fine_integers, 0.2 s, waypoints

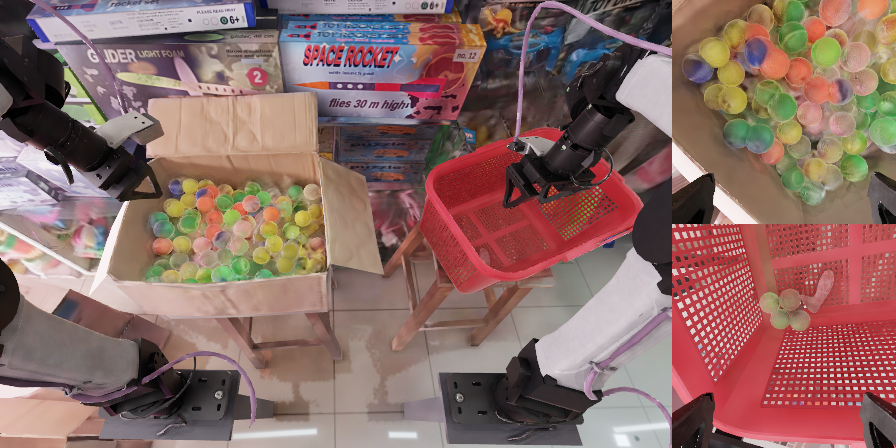R 319 -347 945, -8 13 -99, 24 -96 -14, 75. L 315 346 1000, 22 -18 -96, -59 -81 2, 77. Camera -25 1 1421, 52 1 -85, 1 -100 -1
31935,-34738,94498,-29825,-3700,890,7533,31462,34554,100008,28592,-9350,4049,7749

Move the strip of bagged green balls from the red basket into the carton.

31614,-35029,87833,-29404,-4474,2451,7500,33064,34822,95717,26357,-13394,3041,7684
